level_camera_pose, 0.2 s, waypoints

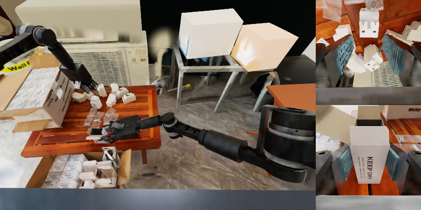R -272 646 361, -91 40 1, 1 0 100, 38. L -356 576 584, 5 97 24, -98 0 21, 42. Base. Camera 704, 0 76 65, 100 0 0
R432661340409540501501500600038 L411644396505597524402500521042 B500500500

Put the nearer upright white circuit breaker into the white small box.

R432661340409540501501500600034 L412646396505597524403500522054
